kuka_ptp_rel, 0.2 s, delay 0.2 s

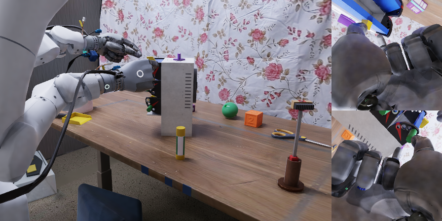R joints -85 -12 -45 -133 -35 -25 -47, 410 -2 256, 77 59 -23, -60 80 5, 26, tips -58 -150 229, -54 -183 228, -25 -142 131, -7 -151 124, 12 -154 121. L joints 76 7 11 -148 49 38 -19, 502 119 285, 50 -67 -56, 80 60 -1, 25, tips -54 147 226, -53 181 226, -20 145 129, -1 149 124, 18 154 119. Camera -250 -674 394, 72 63 -28, 66 -75 0

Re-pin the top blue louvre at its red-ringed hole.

R: PTP_REL {A1 2.53, A2 2.22, A3 -0.30, A4 2.46, A5 0.02, A6 -0.84, A7 0.41}
R: GRIP(28.9)
L: PTP_REL {A1 -1.95, A2 -0.87, A3 2.24, A4 2.59, A5 1.14, A6 0.38, A7 1.31}
L: GRIP(26.8)
